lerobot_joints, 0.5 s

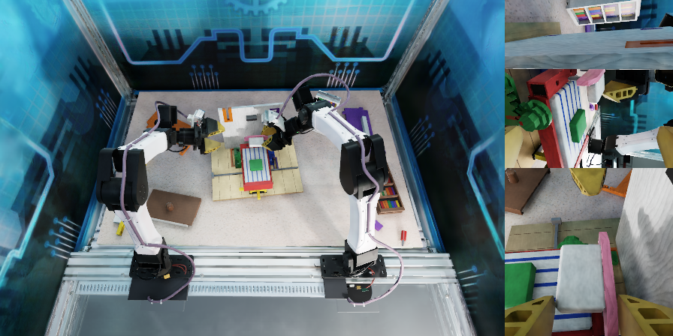R joints 18 121 97 -46 -53 -63, 401 -31 145, -5 83 -55, 100 5 -2, 39. L joints -3 108 68 -12 71 -35, 399 126 161, 15 -95 -26, -4 -27 96, 92. Camera -152 -7 942, 48 2 -88, 0 -100 -2
{"right_j1.pos": 18.2, "right_j2.pos": 120.8, "right_j3.pos": 97.4, "right_j4.pos": -45.7, "right_j5.pos": -53.5, "right_j6.pos": -62.6, "right_grip.pos": 42, "left_j1.pos": -2.5, "left_j2.pos": 108.1, "left_j3.pos": 67.8, "left_j4.pos": -11.5, "left_j5.pos": 71.1, "left_j6.pos": -34.8, "left_grip.pos": 99}

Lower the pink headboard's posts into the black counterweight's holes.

{"right_j1.pos": 18.3, "right_j2.pos": 121.5, "right_j3.pos": 97.2, "right_j4.pos": -43.9, "right_j5.pos": -58.0, "right_j6.pos": -64.4, "right_grip.pos": 0, "left_j1.pos": -3.0, "left_j2.pos": 108.5, "left_j3.pos": 67.0, "left_j4.pos": -10.2, "left_j5.pos": 72.7, "left_j6.pos": -34.1, "left_grip.pos": 100}
